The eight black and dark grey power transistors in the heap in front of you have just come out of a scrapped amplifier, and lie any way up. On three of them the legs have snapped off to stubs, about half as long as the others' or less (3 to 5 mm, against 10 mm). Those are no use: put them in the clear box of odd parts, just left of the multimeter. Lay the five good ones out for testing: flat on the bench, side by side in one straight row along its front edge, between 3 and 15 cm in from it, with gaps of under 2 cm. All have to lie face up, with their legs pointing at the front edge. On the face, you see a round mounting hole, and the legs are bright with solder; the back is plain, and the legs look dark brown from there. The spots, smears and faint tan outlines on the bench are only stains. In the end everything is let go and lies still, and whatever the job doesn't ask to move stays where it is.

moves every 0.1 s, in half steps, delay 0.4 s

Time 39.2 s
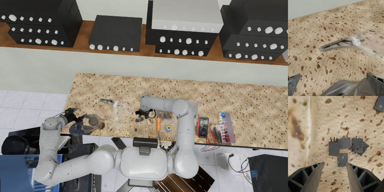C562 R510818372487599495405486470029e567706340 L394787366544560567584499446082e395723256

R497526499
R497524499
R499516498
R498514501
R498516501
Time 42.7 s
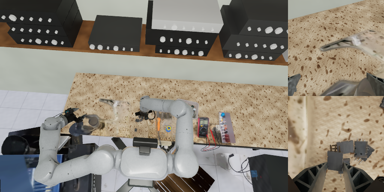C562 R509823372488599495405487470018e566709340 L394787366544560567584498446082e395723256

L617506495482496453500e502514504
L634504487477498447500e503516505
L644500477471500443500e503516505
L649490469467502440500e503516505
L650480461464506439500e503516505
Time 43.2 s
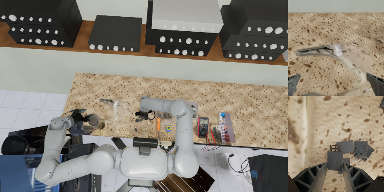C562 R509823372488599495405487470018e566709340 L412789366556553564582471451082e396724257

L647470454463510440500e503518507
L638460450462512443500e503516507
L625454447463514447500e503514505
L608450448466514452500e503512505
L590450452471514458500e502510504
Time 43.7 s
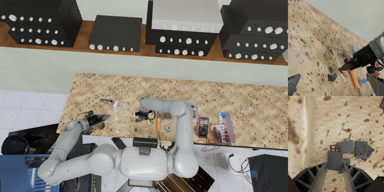C562 R509823372488599495405487470019e566709340 L448786359580532550552421468082e396728258

L571456457476514465500e502510504
L550466470482510476500e502508504
L529478482489506487500e501504502
L514490491497502495500e500502500
L504498498
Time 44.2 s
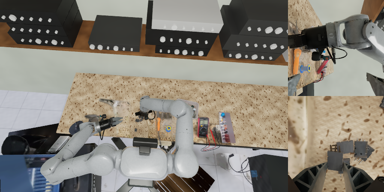C562 R509823372488599495405487470019e566709340 L476774346594506534509401494082e397731260

hold
hold
hold
R495494494499502512500 L500510500499500498494
R487486486499506521500 L500522500500500500494
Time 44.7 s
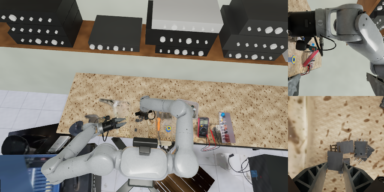C562 R509823372488599495405487470019e566709340 L481770343595500530500400500082e397732260

R489484487498508523500 L498530501500500500491e497502517
R487482486498506523500 L499526503500500500493e498502519
R489484487499508525500 L500530500499502503491
R489482485499508525500 L499528503500500500493
R490484485498508523500 L499528503500498500491
R488484484498508523500 L499528503500500500493e503510510
R487486482496508524500 L498526501500500500491e502510513
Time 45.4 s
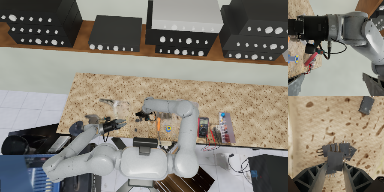C562 R505820368469595495408469475019e575709339 L482775343595499530499400500071e397734263

R489488481497508526500 L496528502501500502493
R490488483499508525500 L499528503500500500490
R489488481498508523500 L499528503500500500493
R487486482496508524500 L499528503500498500491
R487486482496508524500 L499528503500498500494
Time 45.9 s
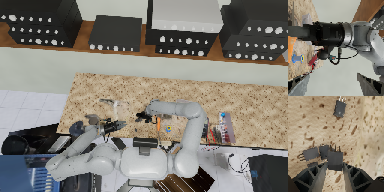C562 R501815364449586496416449482019e585710336 L482782343596499530499400500057e399738264

R490488483498508523500 L499528503500500500491e503510512
R489486481498506523500 L499526503500500500493e502508514
R489486481496506524500 L498528501499500503490
R487488482496508524500 L498528501500500500493
R487490482498508523500 L499528503500500500491
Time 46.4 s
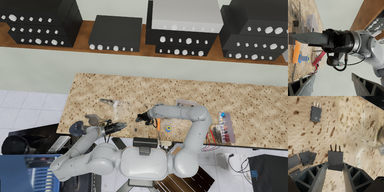C562 R497810360431572498428431488019e594713332 L482789343595499530499400500044e402744264

R489488481498508523500 L499528503500498500494
R494494487498504514500 L499516503
R494496487497504512500 L499508503
R490490489499504516500
R494494487498504514500 Le494492510
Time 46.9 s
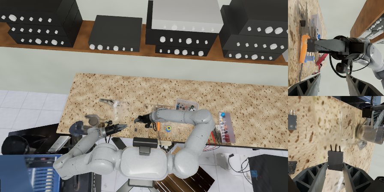C562 R494806356417555502445417493019e600718328 L482796343595499530499400500030e403747266

R494496487498504514500 Le492490511
R492494488498504514500
R492496488499504512500
R493494490499504512500
R495496489498504510500
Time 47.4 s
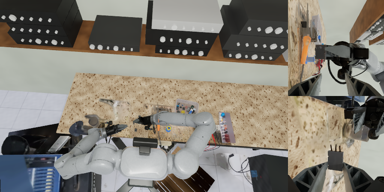C562 R492803354410544504456410496019e602722326 L482797343595499530499400500028e404748267

R496498491500502509500
R494496492500502509500
R495498494500502509500
R497498493500502509500
R497500495499502507500
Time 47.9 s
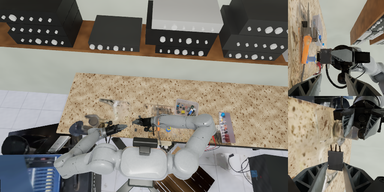C562 R490801352406534507465406499019e603725324 L482797343595499530499400500028e403748268

R497498495499504507500
R496496495499504507500
R496496491499502507500
R495496494500502509500
R496498491500502509500 Le495492507
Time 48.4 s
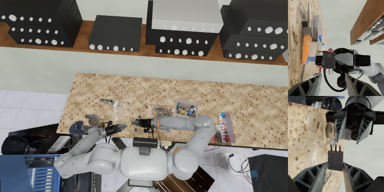C562 R489799350404527508473404500019e603728323 L482797343595499530499400500028e403747268

R497498493499502507500 Le495492507
R497500495
hold
hold
hold
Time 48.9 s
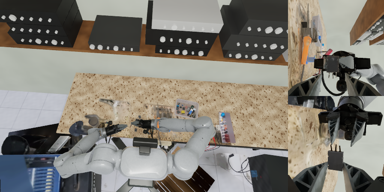C562 R487798349403520510480402501019e604730322 L482797343595499531499400500028e403747268

L508500503500504500500
L517498507500506500500
L520498510500506500500
L519500507
L514500507501504502500
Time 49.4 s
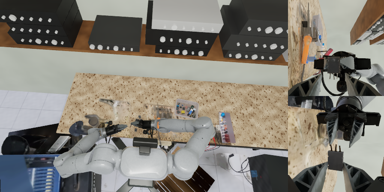C562 R487798348402519510481402501019e604731322 L482798343595499530499400500028e403747269

L513498505
L512498506
L512498503
L514498502
L510498502
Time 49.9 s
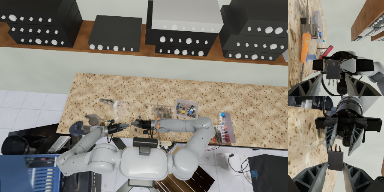C562 R487798348402519510481402501019e604731322 L486798345597500526500400500028e404749271

L507498501e496494511
L507498501e494494512
L504500498500502500486
L502500499502500499486
L500500500500500500491
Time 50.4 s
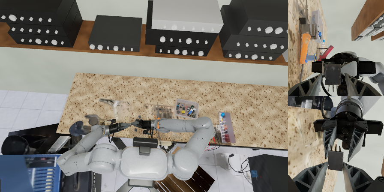C562 R487798348402519510481402501019e604731322 L488797345597500526500400500028e405750271

hold
hold
hold
L502498499500500500507
hold
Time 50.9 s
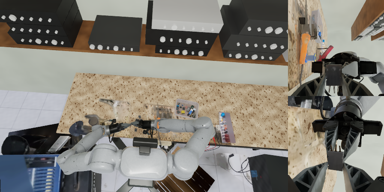C562 R487798348402519510481402501019e603731322 L488798345597500525500400500018e404750273

hold
hold
R500500500500500500514
R500500500500500500509
hold
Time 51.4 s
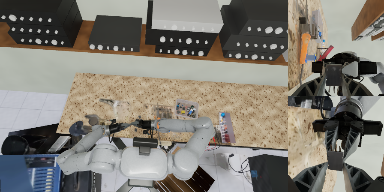C562 R487798348402519510481402501019e603731322 L488798345597500525500400500017e404749273

hold
hold
hold
hold
R511498499 L487504502
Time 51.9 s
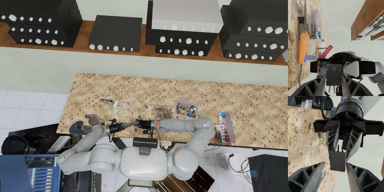C562 R487798348402519510481402501028e604731322 L489797345597500525500400500017e404749273

R521498499 L478506504
R521506508501498488500 L475516503501500517500
R515512517502494477500 L479520501504500531500
R509510523505492473500 L481518498504500536500
R506510522505492473500 L483518497503500539500
R505510520503492474500 L483520497503500539500
R505510520504492476500 L482518495503502539500
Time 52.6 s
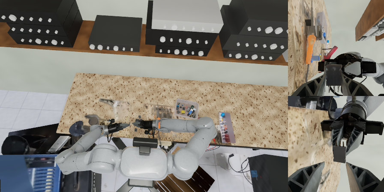C562 R491800349404525509475403501028e605729322 L485800346596507526507400500017e403747273

R504512522506492475500 L484520494503502539500
R504514522505492473500 L485518496503500539500
R504512522503492474500 L484518494503500539500
R506512522503492474500 L484518494503502539500
R506514522505492473500 L483518497502502537500
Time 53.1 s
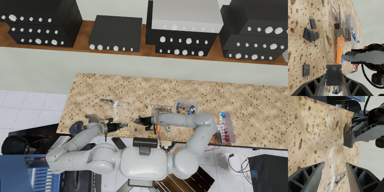C562 R493804353412548504452412496028e602721326 L480806346588539527542409497017e396733273

R503514521505492473500 L486516498502500537500
R503514521505492473500 L486516498503500539500
R503514521504492476500 L488514497505502538500
R505514520504492476500 L485514501504502536500
R505514520505492473500 L487516502504500536500
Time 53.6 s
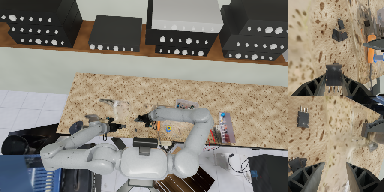C562 R496810358426568500433427490028e596715331 L474812346568567529571430496017e393723276

R503514521505492473500 L489516501504500536500
R503514521503490474500 L495514498503500534500
R505514520502490472500 L492514502504500536500
R503512521505492473500 L495514503505500533500
R497506512504496485500 L504506503503500516500
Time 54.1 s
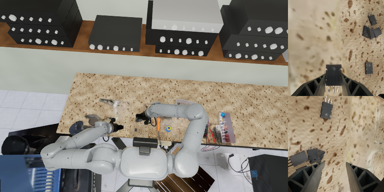C562 R498814362443582498419443484028e588712335 L469817345542585531590457495017e394724276

R499506512503496488500 L503506501501502515500
R506510513503494483500 L489510501501500526500
R502508513503494483500 L498510501502500523500
R501508511501494484500 L506504499503502510500
R502508513502496486500 L505500502
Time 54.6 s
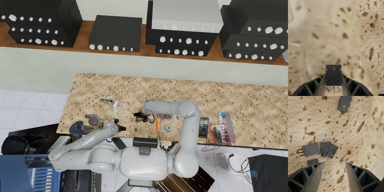C562 R500818367462593497410463478028e576709339 L465822345514593533599487495017e398739275

R502508513502496486500
R501508506501496488500
R500508504501496488500
R502508504499496489500
R500506504500498491500
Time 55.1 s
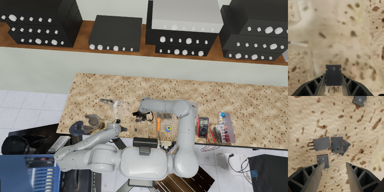C562 R502821370476597498407476473028e569709340 L464824345502594534600499494017e402745276

R500506504502498490500
R500506504502496490500
R499506503501496493500
R500506504501498493500
R502506504500498491500
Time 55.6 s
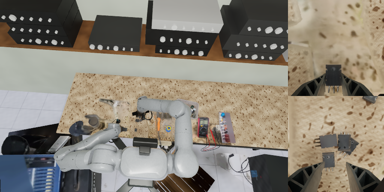C562 R503822372486599498405486471028e563710340 L463824345502594534600500494017e402745276

R500506504500498491500
R500506504500498491500
R502506504500498491500
R500506504500496491500
R498504501500498496500
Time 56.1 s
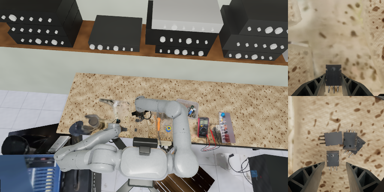C562 R503824374493600499405493469028e558711340 L464824345502594534600500494017e402745276

R496502497
hold
hold
hold
R500510500 L499510498
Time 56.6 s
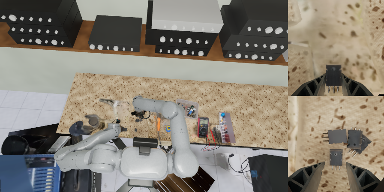C562 R504825375499600499406499467028e554713340 L464824345502594534600500494017e402745276

R500518500 L497522495
R499524498 L496530495
R497524499 L497532499498498501500
R497516499 L499522503
R499508498 L501512502
R498502501500498500487 L500504500500498500514
